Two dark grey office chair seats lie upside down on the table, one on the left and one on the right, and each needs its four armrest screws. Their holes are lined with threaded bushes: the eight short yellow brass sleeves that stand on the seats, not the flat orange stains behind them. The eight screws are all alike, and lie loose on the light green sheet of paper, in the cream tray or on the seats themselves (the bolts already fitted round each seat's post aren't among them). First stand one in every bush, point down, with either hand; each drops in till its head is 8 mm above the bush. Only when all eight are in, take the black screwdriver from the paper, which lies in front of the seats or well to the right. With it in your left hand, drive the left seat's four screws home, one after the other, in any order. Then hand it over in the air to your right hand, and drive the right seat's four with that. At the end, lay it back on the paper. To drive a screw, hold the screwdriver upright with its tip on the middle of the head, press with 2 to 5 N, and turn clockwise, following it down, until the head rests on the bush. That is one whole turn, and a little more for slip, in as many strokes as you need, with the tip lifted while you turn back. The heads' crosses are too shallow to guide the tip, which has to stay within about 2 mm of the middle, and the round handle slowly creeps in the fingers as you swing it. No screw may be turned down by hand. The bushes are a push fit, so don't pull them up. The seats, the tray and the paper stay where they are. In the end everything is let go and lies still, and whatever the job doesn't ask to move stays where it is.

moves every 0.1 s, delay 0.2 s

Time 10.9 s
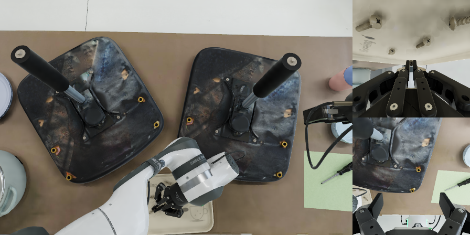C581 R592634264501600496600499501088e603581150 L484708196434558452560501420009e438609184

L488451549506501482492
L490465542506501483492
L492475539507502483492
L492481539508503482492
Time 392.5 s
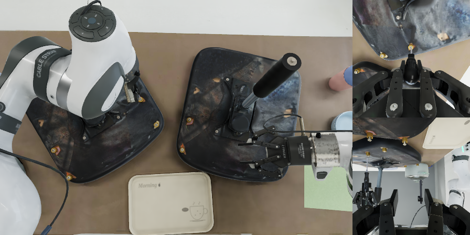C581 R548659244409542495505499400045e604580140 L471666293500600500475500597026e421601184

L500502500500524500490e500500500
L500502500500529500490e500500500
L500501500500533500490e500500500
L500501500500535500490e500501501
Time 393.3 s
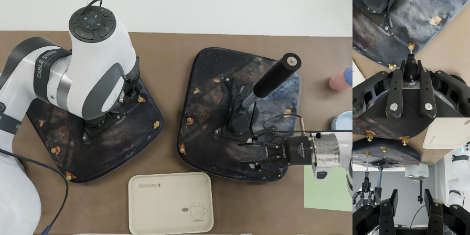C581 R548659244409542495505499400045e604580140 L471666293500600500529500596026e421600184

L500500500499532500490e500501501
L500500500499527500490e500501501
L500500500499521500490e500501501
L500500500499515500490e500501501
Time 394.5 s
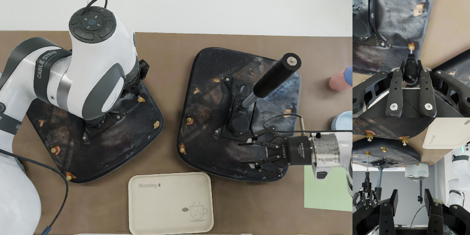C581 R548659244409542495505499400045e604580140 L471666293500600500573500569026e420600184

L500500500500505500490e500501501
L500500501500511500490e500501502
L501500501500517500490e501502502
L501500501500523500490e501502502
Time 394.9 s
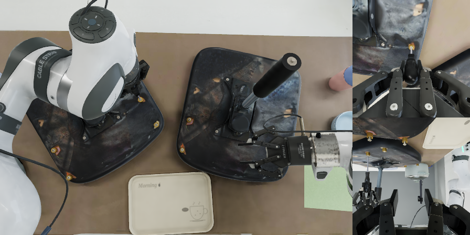C581 R548659244409542495505499400045e604580140 L471666293500600500575500566026e420600184

L501500501500528500490e501502502
L501500501500532500490e501502503
L501500502500534500490e501503503
L502500502500536500490e501503503
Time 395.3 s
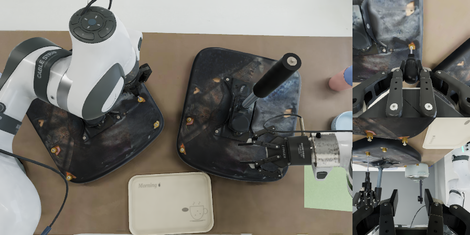C581 R548659244409542495505499400045e604580140 L471666293500600500589500546026e420600184

L502500503500536500490e501503504
L502501503500535500490e502504504
L503499506501534499490e502504504
L504496507501531499490e501503503
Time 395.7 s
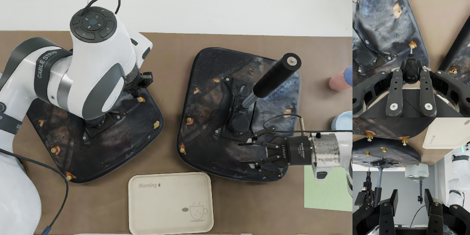C581 R548659244409542495505499400045e604580140 L470667292499600498599501510026e421600184

L505494507502526498490e501503503
L506493507502520498490e501502502
L506492508502514498490e501502502
L506492508503508498490e501502502
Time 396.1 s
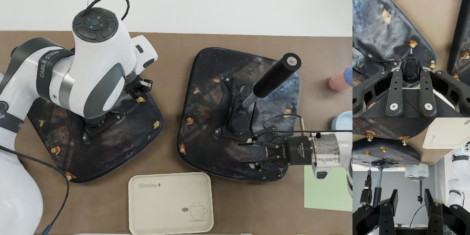C581 R548659244409542495505499400045e604580140 L470668291498600497598501478026e421601185

L506492508503504498490
L506492508503501498490
L506492508503500498490
L506492508503500498490
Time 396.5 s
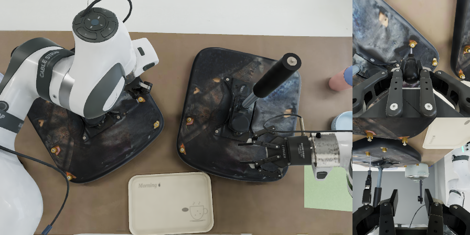C581 R548659244409542495505499400045e604580140 L470668291498600497595501469026e421601185

L506492508503500498490
L506493507
L505496505
L504498503
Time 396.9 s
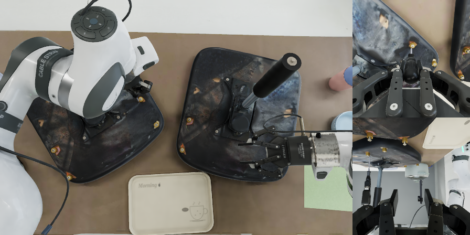C581 R548659244409542495505499400045e604580140 L470667292499600499595500469026e421601185

L503501501
L502502500
L501502500
L501502500
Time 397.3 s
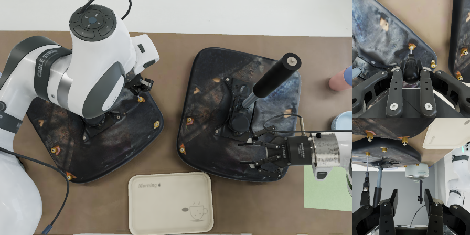C581 R548659244409542495505499400045e604580140 L471666293500600500595500469026e421601185

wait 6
L500502500
L500503500
L500503500
L500503500
L500503500
L500502500
L500502500
L500502500
L500502500
L500502500
L500502499
L500502499
L500502499
L500502499
L500502499
L500502499
L500502499499501501490e501502502
L501502499499505501490e501502502
L501502499499511501490e501502502
L500502499499519501490e501501501
L500502499499525501490e501501501
L499502498499530501490e501501501
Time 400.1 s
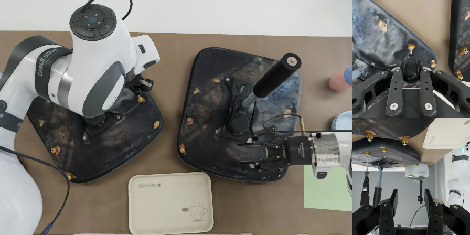C581 R548659244409542495505499400045e604580140 L472666294500600500593500464026e421601185

L499502498499534501490e501501500
L499502498499537501490e501500500
L499502498499538501490e501500500
L499502498499539501490e501500500
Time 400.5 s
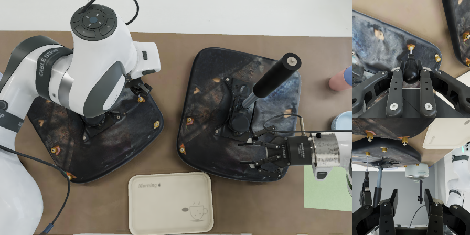C581 R548659244409542495505499400045e604580140 L472666294501600500579500439026e421601185

L499502498499538501490e501500500
L499501498499536501490e501500500
L499501498499532501490e501500500
L499501498499528501490e501500499
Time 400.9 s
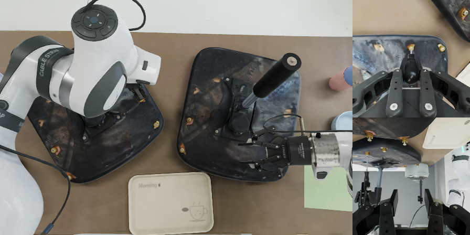C581 R548659244409542495505499400045e604580140 L472666294501600500550500413026e421601185

L499501498500523501490e501500499
L499501498500516501490e501500499
L499501498500510501490e501500499
L498501498500506501490
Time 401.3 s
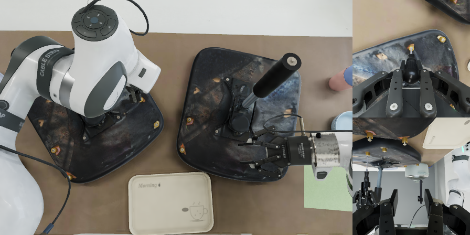C581 R548659244409542495505499400045e604580140 L472666294501600500525500403026e421601185

L498501498500504501490
L498501498500503501490
L498501498
L498501498
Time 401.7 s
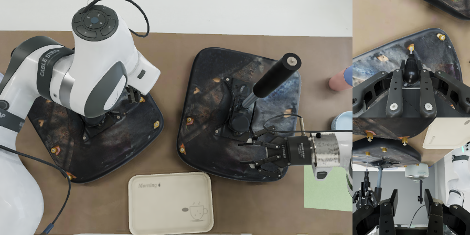C581 R548659244409542495505499400045e604580140 L472666294501600500520500402026e421601185

L498501498
L498501498
L498501498
L498501498500501501490e501500499
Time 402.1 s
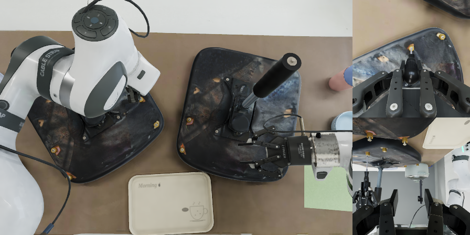C581 R548659244409542495505499400045e604580140 L472666294501600500518500402026e421601185

L498501498500505501490e501500499
L498501498500511501490e501499499
L498501497500517501490e501499499
L498501497500523501490e500499498
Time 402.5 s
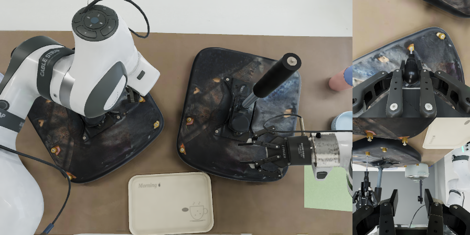C581 R548659244409542495505499400045e604580140 L472666294501600500515500401026e421601185

L497501497500528501490e500498498
L497501497500532501490e500498498
L497501497500534501490e500498497
L497501496500536501490e499497497
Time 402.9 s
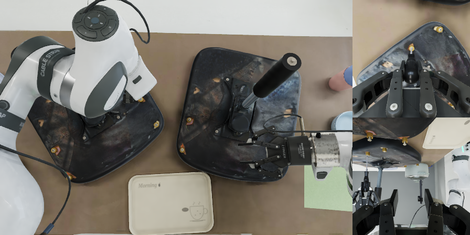C581 R548659244409542495505499400045e604580140 L472666294501600500491500400026e421601185

L496501496500536501490e499497497
L496501496500535501490e499497496
L496500496500533501490e499496496
L496501495500530501490e499496496
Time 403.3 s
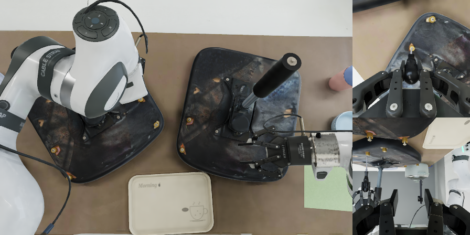C581 R548659244409542495505499400045e604580140 L472667294501600500454500411026e421601185

L495501495500526501490e498496496
L495501495500521501490e498496495
L495499495500514501490e498496495
L495498495500508501490e498496495
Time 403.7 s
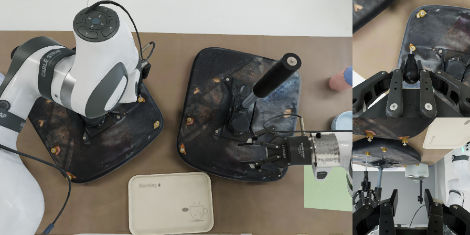C581 R548659244409542495505499400045e604580140 L472667294501600500429500430026e421601185

L495498495500504501490
L495498495
L495498495
L495498495
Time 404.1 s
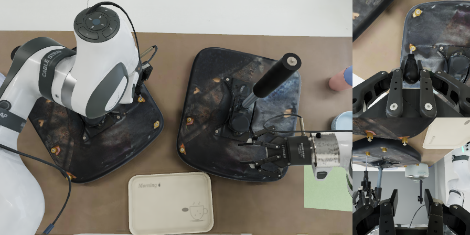C581 R548659244409542495505499400045e604580140 L472667294501600500423500437026e421601185

L495498495
L495498495
L495498496
L495498496
L495498497
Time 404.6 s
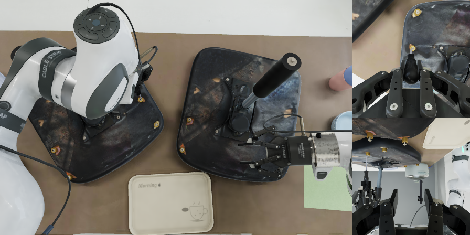C581 R548659244409542495505499400045e604580140 L472667293501600500422501437026e421601185

L495498498
L496499498
L496499499
L497499499
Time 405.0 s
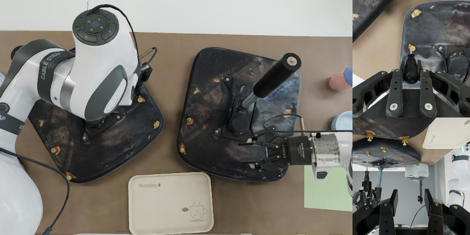C581 R548659244409542495505499400045e604580140 L472667293501600500422501437026e421600184

L497499499
L497499499
L497499499
L497499499
L497499499
L498499500
L498499500
L498499500
L498500500
L498501500
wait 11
L499493500
L499485500
L499485500
L499486500
L503488505
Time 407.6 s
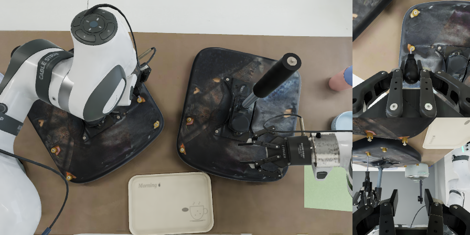C581 R548659244409542495505499400045e604580140 L471666292500600499422499437026e420600184

L508490510503500498490
L511492511503480499490
L512492512504460499490
L512493511504444499490
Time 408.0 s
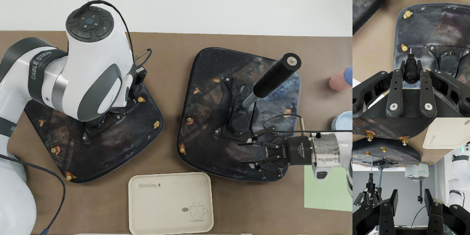C581 R548659244409542495505499400045e604580140 L468665290498600496424496435026e420599183

L513494510504437499490
L515495509504434498490
L517495508504433498490
L518494508504433497490
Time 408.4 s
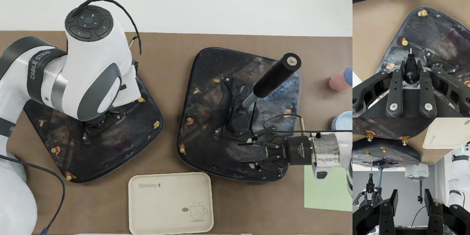C581 R548659244409542495505499400045e604580140 L467665290496600497467496406026e420599183

L518494508504433497490
L518494508504432496490
L518494508504432496490
L518494508504432496490
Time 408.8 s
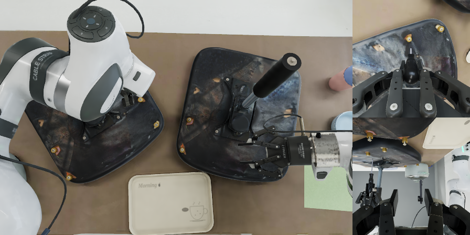C581 R548659244409542495505499400045e604580140 L466665290496600497535499406026e422599182

L518495508504433497490
L519496509504453497490
L519497510503473496490
L520498511503487496490
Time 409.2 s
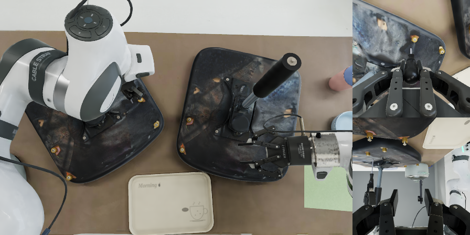C581 R548659244409542495505499400045e604580140 L466665290496600497586502449026e423599182

L519499512503493496490
L520499513503496496490
L521500513503497496490
L521500513503497496490
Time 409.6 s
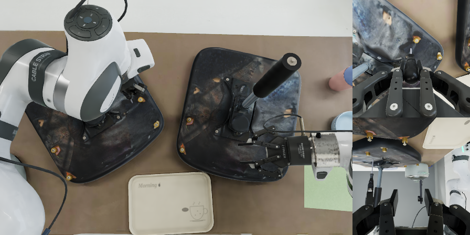C581 R548659244409542495505499400045e604580140 L466664290496600497593503462026e424599182

L521500514503497496490
L521500514503498496490
L522500514503498496490
L522500513503498496490
L522500513503498496490
L519500513503498497490
L513499511502499498490
L507498508
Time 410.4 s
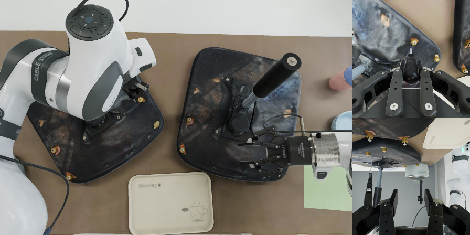C581 R548659244409542495505499400045e604580140 L469665291498600498593501464026e424600182

L502497505
L499497501
L498497498
L498498496
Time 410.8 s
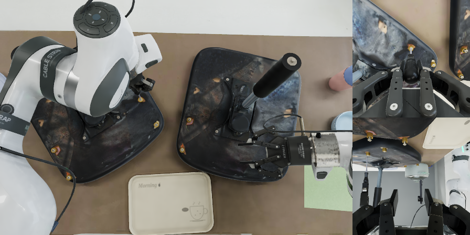C581 R548659244409542495505499400045e604580140 L472665294499600500593500464026e426602184

L498499496
L498500496
L498500496
L498500496
L498499497
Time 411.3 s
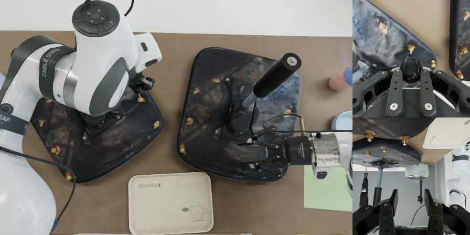C581 R548659244409542495505499400045e604580140 L472665294499600500593501464026e426603184

L498499497
L499499498
L499499498
L499499498
L499499498
L499499498
L499500498
L500500498
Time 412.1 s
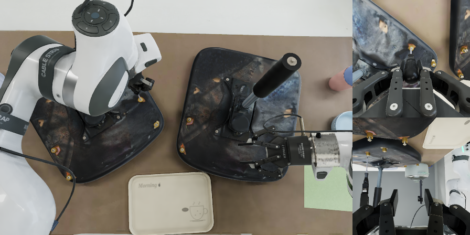C581 R548659244409542495505499400045e604580140 L472665294499600500593501464026e426602184

L500501498
L500501498
L500501498
hold
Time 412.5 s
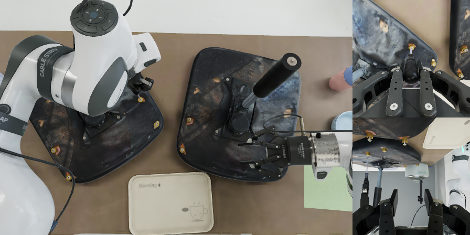C581 R548659244409542495505499400045e604580140 L471664294499600499594500465026e426602184

hold
hold
hold
hold
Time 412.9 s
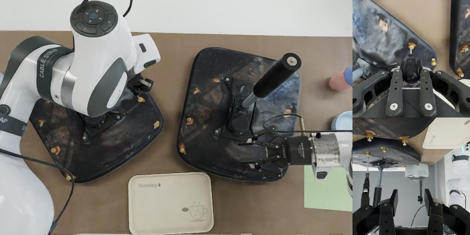C581 R548659244409542495505499400045e604580140 L471665293499600499594500465026e426602184

L500501502
L500501502
L501501503
L502501503
L503501503
L503501503
L502502504
L502502504
L502502504
L502502504
L501503504
L501503503
L501504503
L501504503
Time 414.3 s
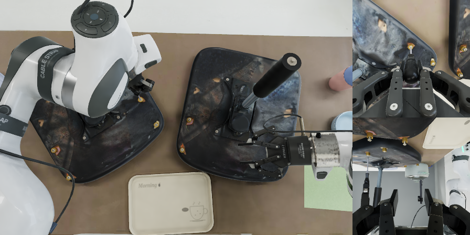C581 R548659244409542495505499400045e604580140 L472664293500600499593500464026e426602184

L501503502
L501502502
hold
L500501501
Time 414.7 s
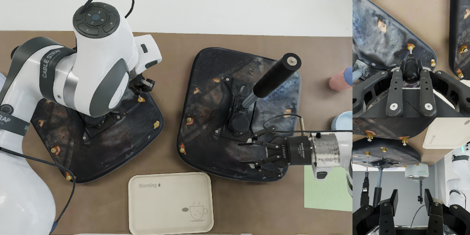C581 R548659244409542495505499400045e604580140 L472665293500600499593500464026e426602184

hold
hold
hold
L500501501
hold
hold
L500501500
hold
hold
L500501500
hold
hold
L500502500
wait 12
L500502499
L500502499
L500502499
L500502499
L500502499
L500502499
L500502499
L500502499
L500502499
L499502499
L499502499
L500502499
L500502499
L499502499
L499502499
L499502499500502500490e499498498
L499502499500508500490e499498498
L499501498500516500490e499498498
L499501498500525500490e499498498
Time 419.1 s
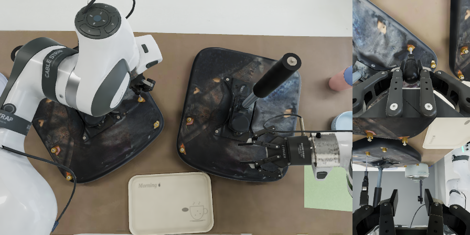C581 R548659244409542495505499400045e604580140 L472667294500600500593500464026e426602184

L498499497500532500490e499497497
L498497497500536500490e498497497
L497497496500537500490e498496497
L497496496500534500490e498496496
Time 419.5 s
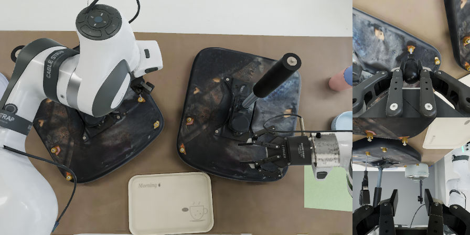C581 R548659244409542495505499400045e604580140 L472667294500600500582500443026e426602184

L497496496500529500490e498496496
L497496496500522500490e498496496
L497496496500514500490e498496496
L497496496500507500490
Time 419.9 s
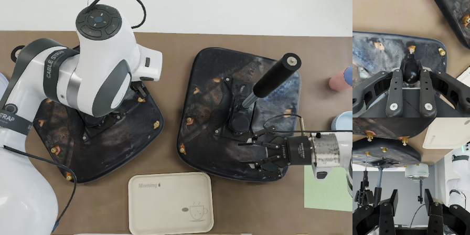C581 R548659244409542495505499400045e604580140 L472667295500600500559500420026e426602184

L497496495500504500490
L497496495
L497496496
L497496496
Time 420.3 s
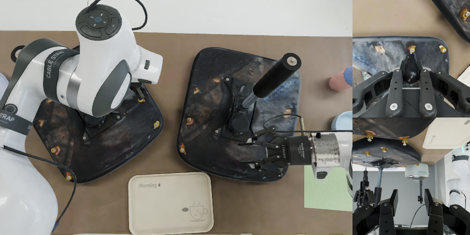C581 R548659244409542495505499400045e604580140 L472667295500600500553500415026e426602184

L498496497
L498497498
L499497499
L499497499
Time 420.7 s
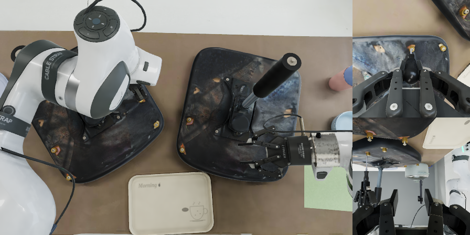C581 R548659244409542495505499400045e604580140 L472667294500600500552500414026e426601183

L499498499
L500498499
hold
hold
hold
L500500500
L499501500
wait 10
R491503500500500499495 L503491496
R482506499500500498495 L505481491
R470510499500500496495 L512476479499504500490
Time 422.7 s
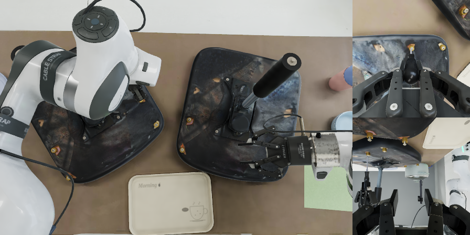C581 R547659244409542495505499400045e604580140 L472666293500600500552500414026e425601183

R462513499500501495500 L518472471500507500490
R457515498500501494500 L522472464501509500490
R469513498500501495500 L517481472501508500490
R470513498500502495500 L516487469501510500490
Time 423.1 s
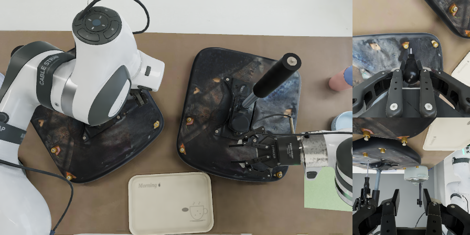C581 R540661244411545494506500400040e603580140 L475661288500600499549499413026e425599180

R470513499499502495500 L515491467501512501490
R465514499499502495500 L518492462501514501490
R471512499499502496500 L514493471502511501490
R469512500499502496500 L516493470503512501490
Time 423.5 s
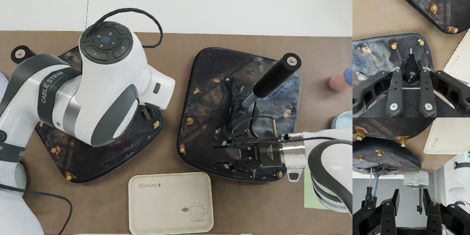C581 R531664243414550495506500400040e601580139 L480657278501600498541498409026e425594174

R467514501499502496500 L517494469503513500490
R462515501499501496500 L520495465504515500490
R469514502 L516496474504511500490
R471512504 L517496472504511500490
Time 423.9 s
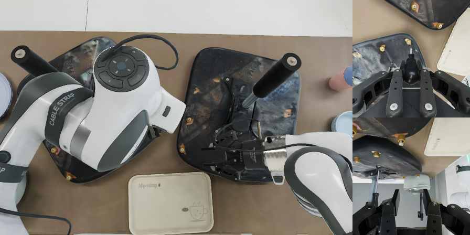C581 R522666242416555495506500400040e599580139 L485656267500600496530496405026e423591167

R474510507499501499500 L518496471504512500490
R474509509 L520497469504513500490
R477507509 L517497476504511500490
R478506508 L515497479505510499490
